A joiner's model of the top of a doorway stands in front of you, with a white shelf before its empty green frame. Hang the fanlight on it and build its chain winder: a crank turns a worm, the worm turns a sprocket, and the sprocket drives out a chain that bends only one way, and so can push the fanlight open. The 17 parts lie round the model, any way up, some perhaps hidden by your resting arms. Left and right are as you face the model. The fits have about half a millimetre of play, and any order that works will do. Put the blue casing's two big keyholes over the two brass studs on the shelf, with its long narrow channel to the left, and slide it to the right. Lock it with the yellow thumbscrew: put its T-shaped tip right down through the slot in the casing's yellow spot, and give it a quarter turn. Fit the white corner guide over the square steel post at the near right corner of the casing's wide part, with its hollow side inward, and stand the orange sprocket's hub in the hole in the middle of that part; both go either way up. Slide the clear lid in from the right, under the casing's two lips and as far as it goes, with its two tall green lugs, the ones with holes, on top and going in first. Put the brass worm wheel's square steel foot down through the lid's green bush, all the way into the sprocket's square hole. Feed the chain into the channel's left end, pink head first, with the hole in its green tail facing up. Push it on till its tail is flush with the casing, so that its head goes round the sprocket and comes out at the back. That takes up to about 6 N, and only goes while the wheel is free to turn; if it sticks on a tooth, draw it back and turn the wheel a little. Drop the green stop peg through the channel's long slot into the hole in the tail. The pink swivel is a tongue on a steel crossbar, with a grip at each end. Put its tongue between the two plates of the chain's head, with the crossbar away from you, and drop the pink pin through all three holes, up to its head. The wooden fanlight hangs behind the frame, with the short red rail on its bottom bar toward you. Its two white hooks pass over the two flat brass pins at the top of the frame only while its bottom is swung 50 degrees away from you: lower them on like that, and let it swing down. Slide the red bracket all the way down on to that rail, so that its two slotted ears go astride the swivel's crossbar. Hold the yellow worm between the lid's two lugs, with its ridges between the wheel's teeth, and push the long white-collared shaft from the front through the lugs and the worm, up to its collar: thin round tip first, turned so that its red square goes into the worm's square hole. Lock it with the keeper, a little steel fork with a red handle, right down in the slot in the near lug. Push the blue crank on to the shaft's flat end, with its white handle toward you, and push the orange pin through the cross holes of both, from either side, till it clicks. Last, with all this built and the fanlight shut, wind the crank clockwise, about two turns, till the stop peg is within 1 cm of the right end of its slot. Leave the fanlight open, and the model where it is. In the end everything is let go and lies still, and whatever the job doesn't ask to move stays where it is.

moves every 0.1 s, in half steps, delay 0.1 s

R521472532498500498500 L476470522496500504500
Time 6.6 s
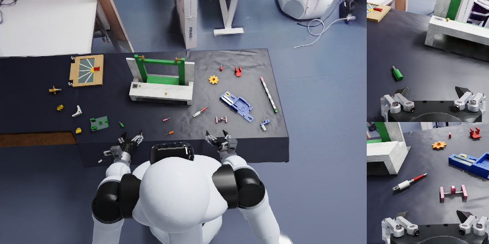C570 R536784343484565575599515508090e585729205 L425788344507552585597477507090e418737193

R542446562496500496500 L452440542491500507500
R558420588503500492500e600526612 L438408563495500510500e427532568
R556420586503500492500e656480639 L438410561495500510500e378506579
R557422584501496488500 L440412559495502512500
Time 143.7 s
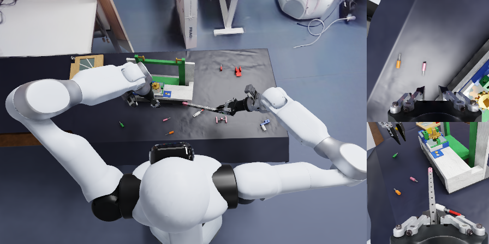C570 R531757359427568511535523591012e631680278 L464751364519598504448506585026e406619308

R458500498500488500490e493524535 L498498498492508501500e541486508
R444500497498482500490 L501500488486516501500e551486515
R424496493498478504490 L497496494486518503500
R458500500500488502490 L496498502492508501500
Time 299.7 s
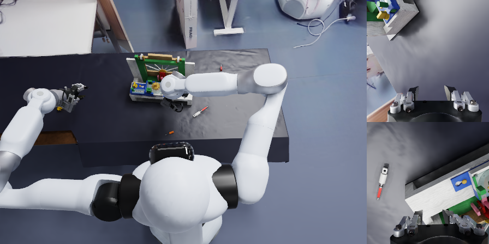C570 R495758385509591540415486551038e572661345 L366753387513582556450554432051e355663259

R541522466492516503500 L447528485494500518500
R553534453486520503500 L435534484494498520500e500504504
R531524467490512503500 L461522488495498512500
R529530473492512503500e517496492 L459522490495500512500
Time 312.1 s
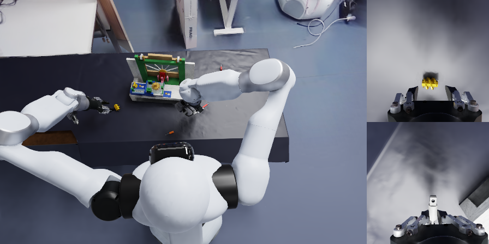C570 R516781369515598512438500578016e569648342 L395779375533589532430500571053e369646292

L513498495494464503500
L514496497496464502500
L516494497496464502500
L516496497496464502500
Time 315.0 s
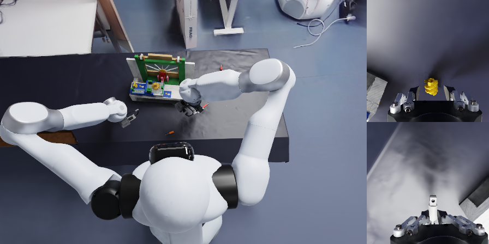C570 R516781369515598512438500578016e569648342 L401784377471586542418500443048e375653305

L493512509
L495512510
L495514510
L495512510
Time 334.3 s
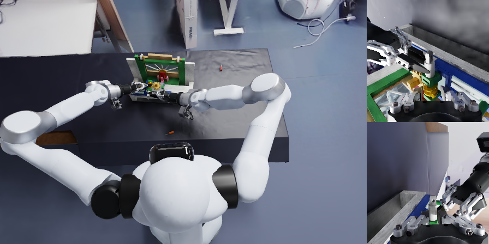C570 R447761387408527530473404504016e578676345 L449759398566558547432573505034e368661299

R502498504
R502498504
R504498504
R502498504
R502498504
R502498504
R500500504
R500500504
R498500504
R500500504
R500500504
R500500504
R500500504
R500500504
R500500504
R500498504
R500500504
hold
R498500504
R496500502
R496500502
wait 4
R498500502500500500514 L493492493
R498500502500500500511 L485486489
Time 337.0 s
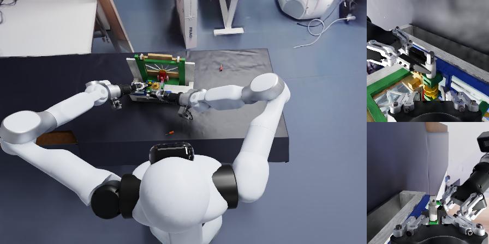C570 R446761387409526530473404504017e578677345 L449759398566558547432573505034e367661298

R498500502500500500508 L474476481
R497502490 L466470475
R524494480 L477480486
R553486475 L492492495
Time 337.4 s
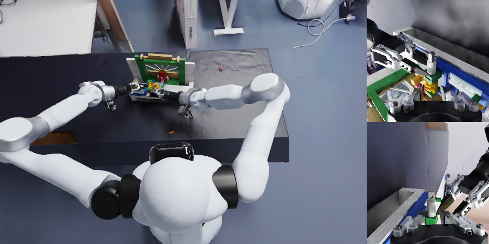C570 R447760388409526531473404503026e578676345 L444754395566558547432573505034e364660292

R545490486
R545492490505504488500
R559488489510508479500
R553486493510508483500
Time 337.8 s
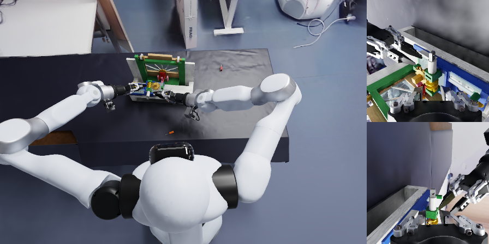C570 R457758386411531534468405501026e586671341 L444753394566558547432573505034e364659291

R551490495508506483500e539470471
R562494504508508477500e541468466
R555490509510508483500
R552492507508506483500
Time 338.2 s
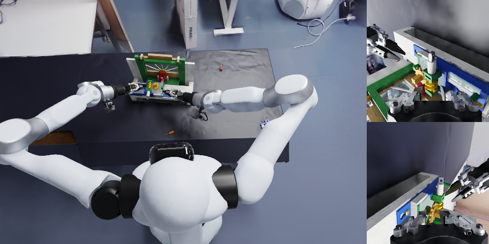C570 R470756387419541543453412496026e594662334 L444753394566558547432573505034e364659291

R565500512508508479500
R565494518510508479500
R565500518506508478500
R566502522506506478500
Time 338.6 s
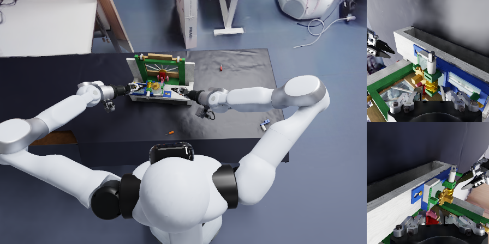C570 R483756391429550550440420495026e598656329 L444754394566558547432573505034e364659291

R570500525508506479500e523480472
R570504527506506478500e522486474
R566506528506506480500
R566506530506506478500
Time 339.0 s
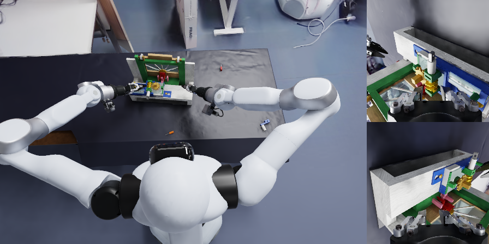C570 R496756396439557554429430494026e601651325 L444754394566558547432573505034e364659291

R542506520503504488500
R540506522503504488500
R558514529504506482500
R567512536506506478500
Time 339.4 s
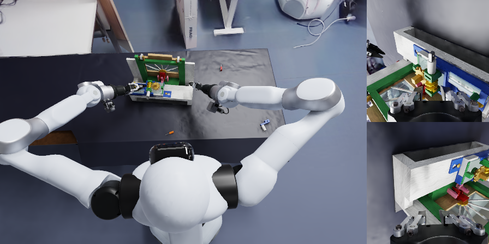C570 R506758401447562558422438495026e602648323 L444754394566558547432573505034e364659291

R538506522503502486500
R536510521501502486500
R551516531504504482500e498500502
R565518540504506478500e498500502
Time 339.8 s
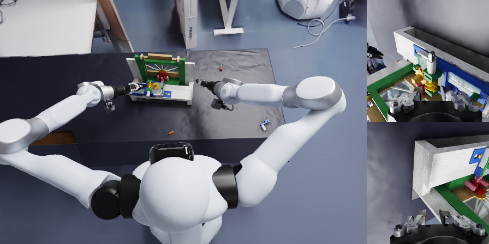C570 R517760408458566562414450495026e600646323 L444754394566558547432573505034e364659291

R540512524501504488500
R536512525501502488500
R549522533502502482500
R561526540502504478500
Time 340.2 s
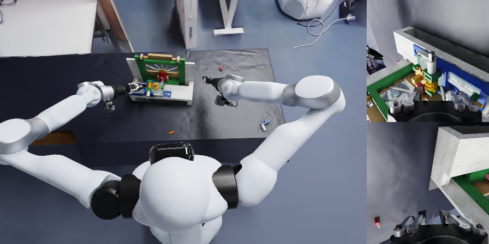C570 R525762413466569564409458497026e599646324 L444754394566558547432573505034e364659291

R536518521501502488500
R534520525501502488500
R547528534500504482500
R556532543500504478500
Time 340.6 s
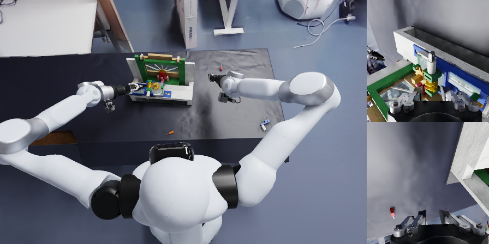C570 R534766419475572565405468498026e596646327 L444754394566558547432573505034e364659291

R534520525501502486500
R534524525501502486500
R541534536500502482500
R546536540500504480500
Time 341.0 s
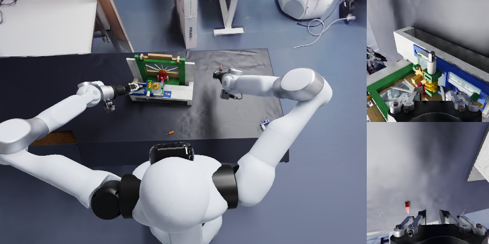C570 R542771426485573566402480500026e591647331 L444754394566558547432573505034e364659291

R532524527501502486500
R524522520499502490500e491518515
R524524520499502490500e489520515
R520522522501502490500
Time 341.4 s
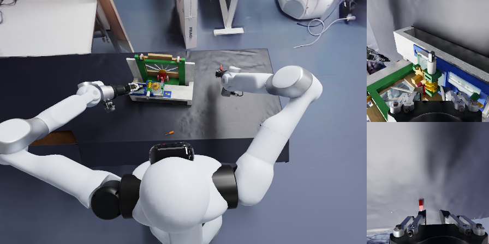C570 R548776431493575566401489502026e586650335 L444754394566558547432573505034e364659291

R514518517501500490500
R515514513499500492500
R513512509
R513510509500502496500
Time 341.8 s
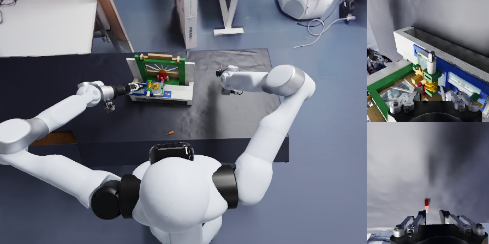C570 R551779435498575566400495502026e583652338 L444754394566558547432573505034e364659291

R511512507501502494500
R509512507
R509512509498500496500
R508508505
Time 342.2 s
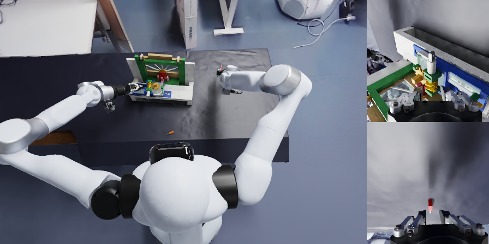C570 R553781437501575566400498503026e582654339 L444754394566558547432573505034e364659291

R502504500
R502502498
R502502498
R502502498
R502504498
hold
R501516510500498500500
R500526520500496500500
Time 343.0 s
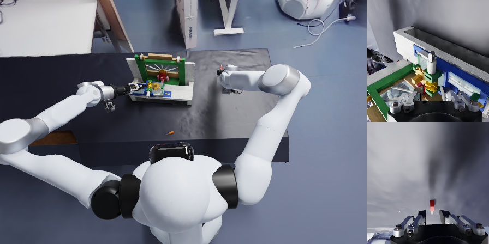C570 R553782437501575566400498503026e581655340 L444754394566558547432573505034e364659291

R502528520
R501516516500498500500
R499512514
R497510514
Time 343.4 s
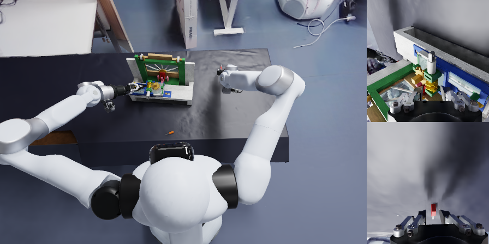C570 R553787441500575566400499501026e579659342 L444754394566558547432573505034e364659291

R497512512500498500500
R497512512
R499510512
R497510512
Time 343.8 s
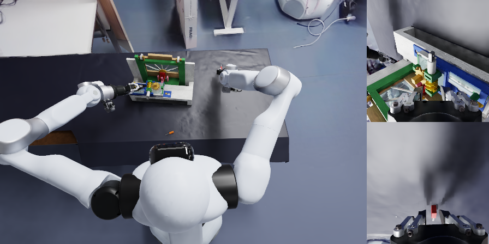C570 R553789443499575566400499500026e578661343 L444754394566558547432573505034e364659291

R499508508
R498504504
hold
hold
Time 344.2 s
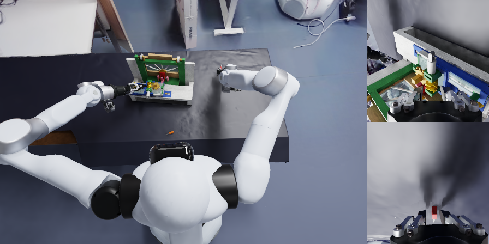C570 R553791444499575566400499500026e577663344 L444754394566558547432573505034e364659291

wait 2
R498500500500498500474
R500500500500498500474
R502500500500500500485
R502500500500500500493
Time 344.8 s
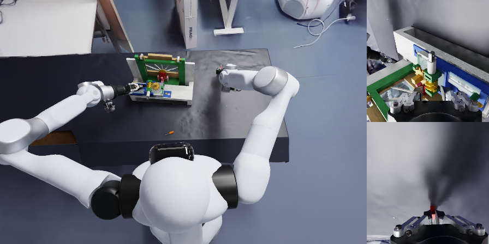C570 R553791444499575566400499500009e577662343 L444754394566558547432573505034e364659291

R502500500500500500493
R502500500500500500493
R502484500
R502468500
R500450502
R498444498
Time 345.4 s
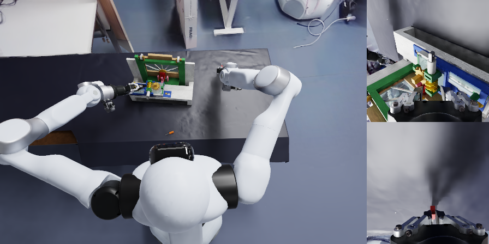C570 R553786444499575566400499500009e578660343 L444754394566558547432573505034e364659291

R498464498
R498488498
R500502496
R500502498
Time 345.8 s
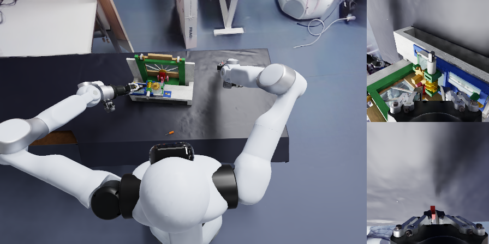C570 R553780444499575566400499500009e580655340 L444754394566558547432573505034e364659291

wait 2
R486496473497506510492 L486490501504512502500
R471490447494512520492 L472480501508522503500
R465486445494510522492 L463476511510518503500
R461486446494510524492 L459476508510518503500
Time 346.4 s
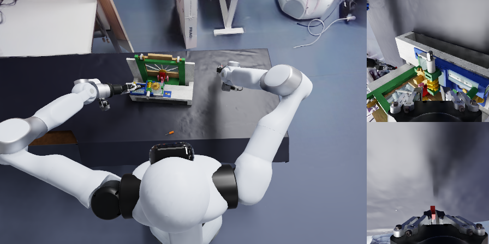C570 R550780438496577564401490505009e583654338 L441751393570558542432572514034e364659291

R459484442494512526492 L455470506510520503500
R461486446494510522492 L455472510508516503500
R459484448492510521492 L455470510510518501500
R455482448490512523492 L451468508510522501500e516484524
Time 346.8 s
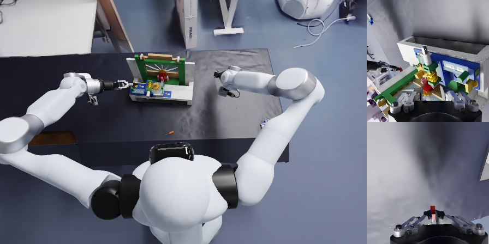C570 R543778426489579560404475515009e590652333 L434745393576556534435570529034e365658292

R456482454492510521492 L451474510508516501500e518482526
R452482453492510521492e534508479 L451472512510516503500
R450482451490512523492e534512477 L451470508512520501500
R452482455492512521492 L455474510512518501500
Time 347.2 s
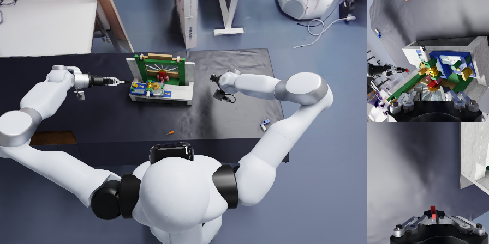C570 R535775416481581556411462525009e597652329 L425739393581553526441568543034e368656296

R452482457490512519492 L459480508512518501500
R446480455488512521492 L461478504512520499500
R449478463490510519492 L465482507510516499500
R449480463490512519492 L479492508506508501500
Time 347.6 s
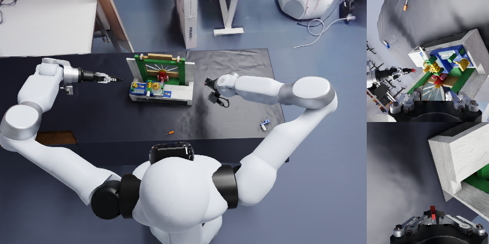C570 R524771406474582551422451538009e601653326 L417733393585550518450565558034e370658301

R445478463488514521492 L493500507
R449482465488510519492
R449482469488510519492e513520495
R443480467486512521492e512524497
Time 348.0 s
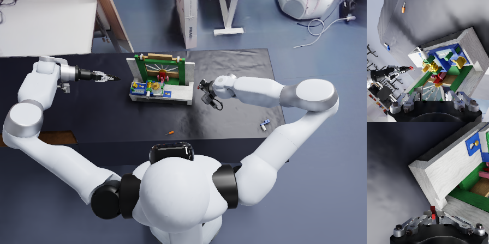C570 R514768398467582546433445550009e603655325 L416733394585550517450564558034e371659303

R448480471488510519492
R446480473486512517492 Le493508493
R440478472484514519492 Le493510493
R446480477488510517492
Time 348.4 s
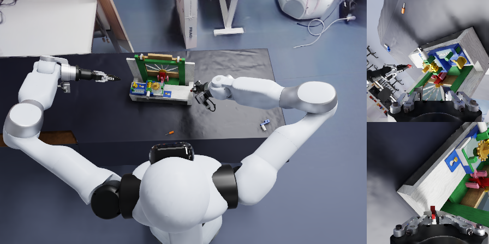C570 R503764392460582541447443562009e603658325 L416733394585550517450564559034e371659303

R448482479486510517492
R438480476482514518492
R447480485487510515492
R447480489485510515492e493524513
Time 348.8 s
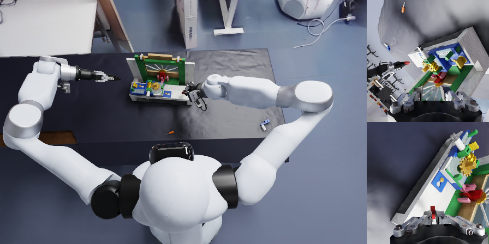C570 R492760387453581535459445572009e602661328 L416733394585550517450564559034e371660303

R439478488480514518492e488528517
R449480491487510515492
R450482497485510515492
R440480496478516518492
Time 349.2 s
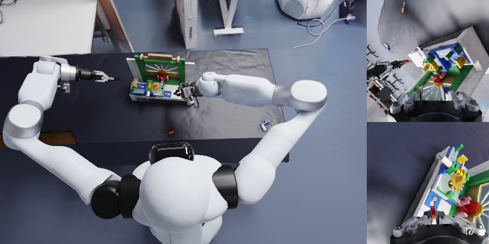C570 R482757384448580529470450581009e600665330 L416733394585550517450564559034e370660302

R454482502487512513492 Le493508493
R453482504485510513492 Le493508491
R439480504476514516492
R455484508485510511492
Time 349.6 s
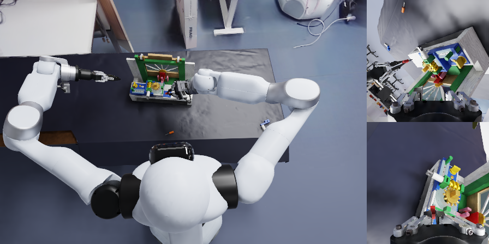C570 R472754382441578523483460590009e596668334 L416733394585550517450564559034e370661302

R457484514483510510492
R442480515474516516492
R432476524472518518492
R441480529472516516492e455506526
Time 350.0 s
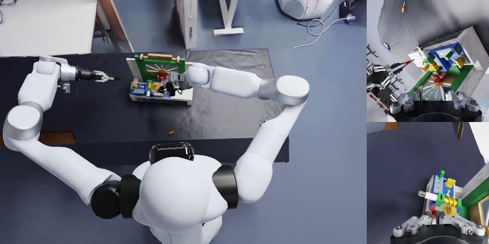C570 R459749384435574515497477597009e589671339 L416733394585550517450564559034e370661302

R464486523483510510492e468492517
R474490526487508507492
R472492525483508506492
R470490525483508506492
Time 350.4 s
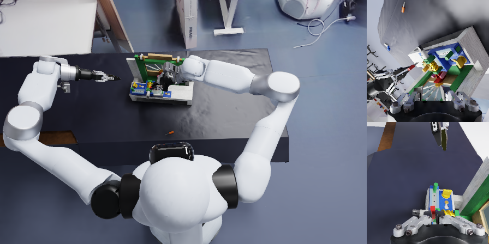C570 R452747387431572510503490599009e584672342 L416733394585550517450564559034e370661302

R478492522487508507492
R489496513494504503492e485486507
R493506507e486482505
R495512508500502500492
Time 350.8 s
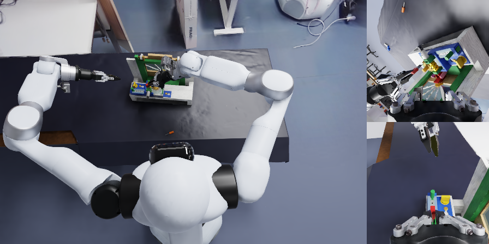C570 R448746390429570507507498600009e580672344 L416733394585550517450564559034e370661302

R495516508
R495516506498502502492
R495514506 Le495506493
R495516506496502500492e487492505 Le495508493
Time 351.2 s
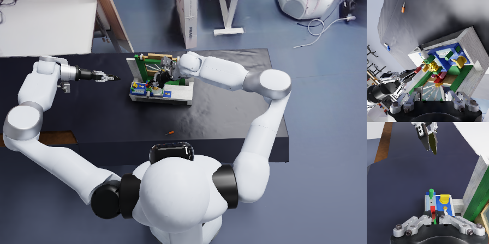C570 R447749390428569507508499600009e578672345 L416733394585551517450564559034e370661302

R496510504e486486505
R499504506
R499498506
hold
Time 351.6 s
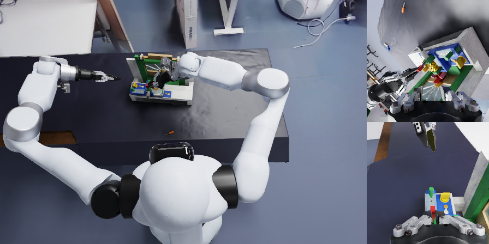C570 R447751391428570506509501600009e577671345 L416733394585550517450564559034e369662301

hold
hold
hold
hold
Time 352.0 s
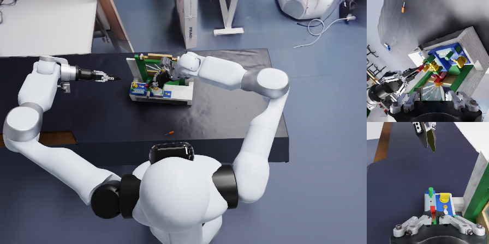C570 R447750391428569506509500600009e576671345 L416733394585550517450564559034e369662301

hold
R500500500
R500502500
R500504500
R500506500
R500508500
R500508500
R502508500e494490501
R502510498e494488501
R502512500
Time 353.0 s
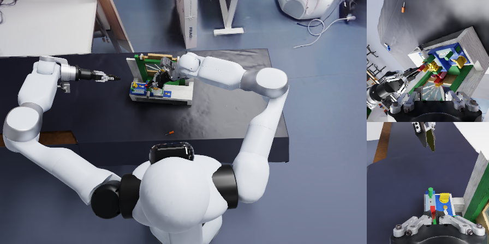C570 R446751391428569506509500600009e576671345 L416733394585550517450564559034e369662301

R502516498
R504520498
R506522499
R508524499
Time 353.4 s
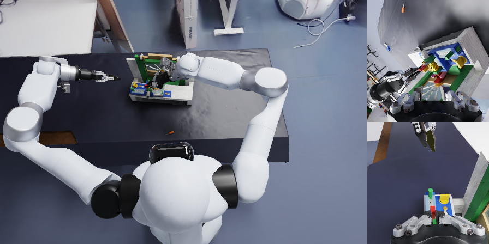C570 R446752391428569506509500600009e575670346 L416733394585550517450564559034e369662301

R508520501
R508522501
R508522501
R508520501
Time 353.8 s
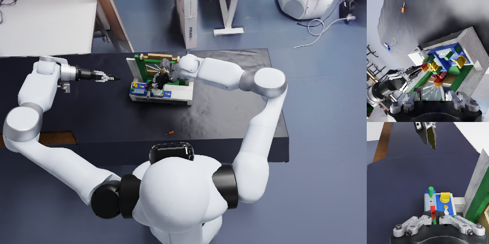C570 R445753391427568506509500600009e575671346 L416733394585550517450564559034e369662301

R510518501
R512516501
R512516499
R512516499
R512516501
R512516501
R512516499
R510508499496498496492
R510498501497498494492
